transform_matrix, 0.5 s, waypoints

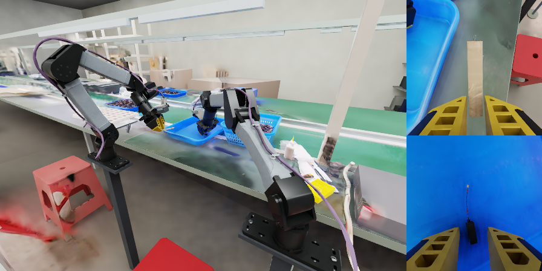R 431 127 27, 38 39 -84, 90 -35 25, 29. L 209 236 98, 14 -58 -80, -97 -25 1, 15. Camera -337 -324 397, 78 47 -40, 52 -86 0
right matrix: 0.200 0.901 0.384 0.431 0.850 -0.355 0.389 0.127 0.487 0.249 -0.837 0.027; gripper: 0.029
left matrix: 0.201 -0.969 0.142 0.209 -0.774 -0.246 -0.584 0.236 0.601 0.007 -0.799 0.098; gripper: 0.015

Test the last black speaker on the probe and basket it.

right matrix: 0.205 0.902 0.379 0.429 0.852 -0.355 0.384 0.125 0.481 0.245 -0.842 0.024; gripper: 0.030
left matrix: 0.201 -0.969 0.142 0.209 -0.773 -0.246 -0.585 0.236 0.601 0.008 -0.799 0.098; gripper: 0.000
